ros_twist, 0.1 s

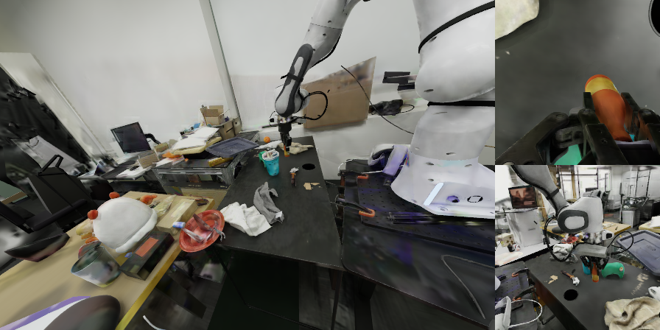R 496 -242 103, 2 -2 -100, -59 81 -2, 31. Camera 227 539 463, 54 -70 -46, -84 -50 -22

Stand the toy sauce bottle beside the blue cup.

twist: {linear: {x: 0.030, y: 0.015, z: -0.059}, angular: {x: 0.00, y: 0.00, z: 0.00}}
gripper: {position: 0.000}
